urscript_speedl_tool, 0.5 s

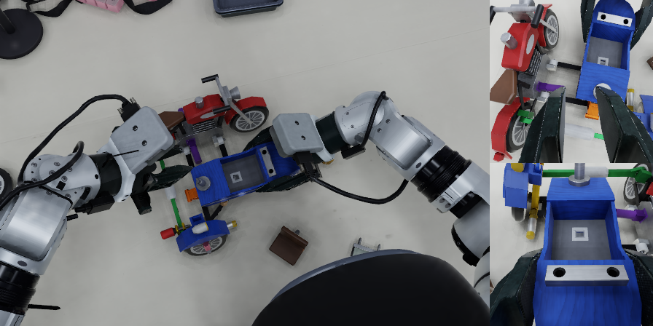R 16 622 219, -83 50 -24, -31 -6 95, 54. L -82 565 209, 66 65 39, 51 0 -86, 24. Camera 684, 0 94 34, 100 0 0

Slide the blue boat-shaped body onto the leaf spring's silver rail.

speedl(in_tool([0.016, 0.000, 0.030, 0.00, 0.00, 0.00]), a=5) # right
rq_move(125) # right
speedl(in_tool([0.000, 0.000, 0.000, 0.00, 0.00, 0.00]), a=5) # left
rq_move(182) # left
